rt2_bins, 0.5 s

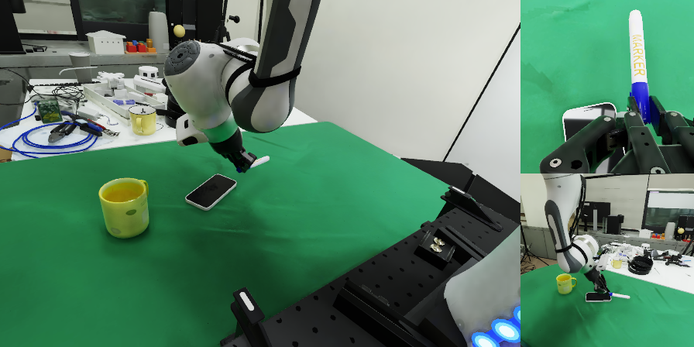R 560 9 86, 20 -54 -81, -95 -31 -3, 18. Camera 43 355 459, 66 -53 -53, -55 -83 13

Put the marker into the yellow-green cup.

0 131 182 176 172 140 78 255
